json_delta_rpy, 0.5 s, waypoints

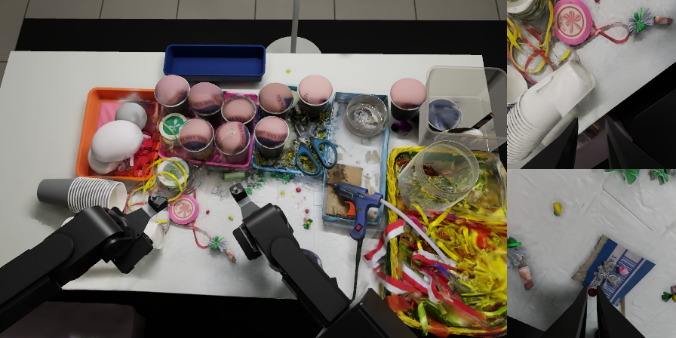R 493 -1 33, 8 5 -100, 56 -83 0, 9. L 452 230 128, 7 -7 -100, -68 -73 0, 28. Camera 308 -28 932, 35 5 -93, 4 -100 -4

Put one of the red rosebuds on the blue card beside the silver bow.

{"right": {"position": {"x": 0.2, "y": -4.0, "z": -4.0}, "rotation": {"roll": -0.4, "pitch": -0.2, "yaw": -0.5}, "grip": 0.03}, "left": {"position": {"x": 1.1, "y": -1.1, "z": 0.7}, "rotation": {"roll": 0.0, "pitch": 0.0, "yaw": -0.2}}}
